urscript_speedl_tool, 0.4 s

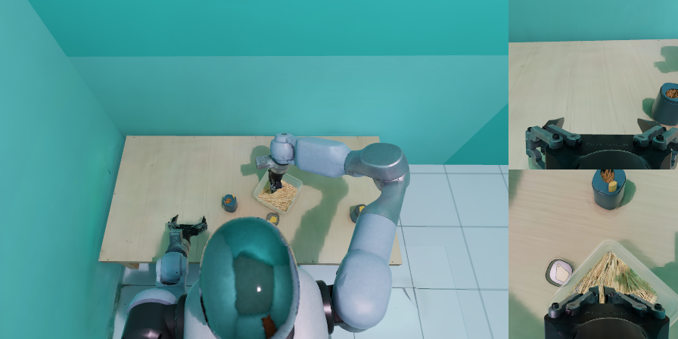R 51 1233 528, -10 99 -11, -20 8 98, 8. L -272 1240 430, 2 60 80, 100 2 -4, 104. Camera 1335, -2 89 45, 100 2 0

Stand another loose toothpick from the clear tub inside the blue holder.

speedl(in_tool([-0.056, 0.007, 0.110, 0.10, -0.20, -0.07]), a=5) # right
rq_move(236) # right
speedl(in_tool([0.000, 0.000, 0.000, 0.00, 0.00, 0.00]), a=5) # left
rq_move(0) # left
